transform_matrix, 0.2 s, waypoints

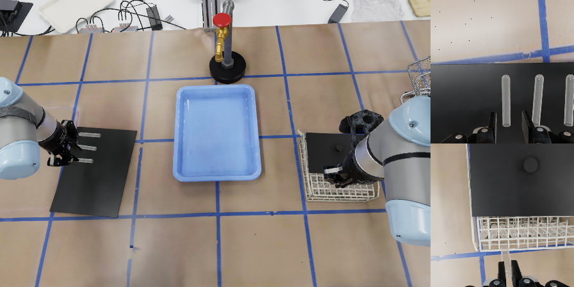R 353 -298 160, 0 0 -100, -5 -100 0, 10. L 490 414 61, 0 0 -100, 99 -11 0, 31. Camera 176 -17 806, 41 2 -91, -2 -100 -3
right matrix: 0.999 -0.054 0.003 0.353 -0.054 -0.999 -0.003 -0.298 0.003 0.003 -1.000 0.160; gripper: 0.010
left matrix: 0.112 0.994 0.004 0.490 0.994 -0.112 0.000 0.414 0.000 0.004 -1.000 0.061; gripper: 0.031

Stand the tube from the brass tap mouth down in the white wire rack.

right matrix: 0.999 -0.055 0.002 0.353 -0.055 -0.999 -0.003 -0.298 0.002 0.003 -1.000 0.160; gripper: 0.000
left matrix: 0.108 0.994 -0.002 0.490 0.994 -0.108 0.000 0.418 -0.001 -0.002 -1.000 0.053; gripper: 0.030
